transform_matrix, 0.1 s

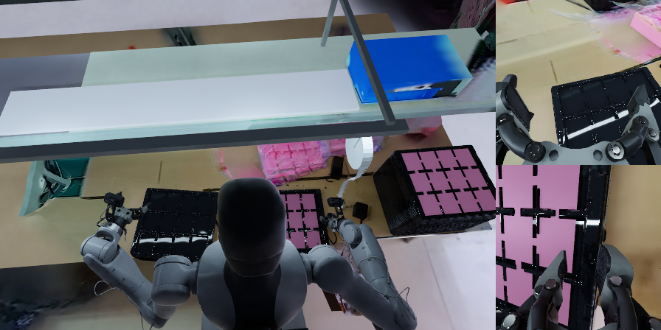R 273 -384 71, 55 27 -79, 3 -95 -31, 34. L 353 446 329, 89 -36 -28, -38 -93 -1, 121. Camera -102 4 1408, 47 -2 -88, -8 -100 -2
right matrix: 0.835 0.027 0.549 0.273 -0.149 -0.950 0.273 -0.384 0.529 -0.310 -0.790 0.071; gripper: 0.034
left matrix: 0.253 -0.376 0.891 0.353 -0.109 -0.926 -0.360 0.446 0.961 -0.006 -0.276 0.329; gripper: 0.121

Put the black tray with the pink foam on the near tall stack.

right matrix: 0.745 -0.010 0.667 0.270 -0.098 -0.991 0.095 -0.384 0.659 -0.136 -0.739 0.063; gripper: 0.041
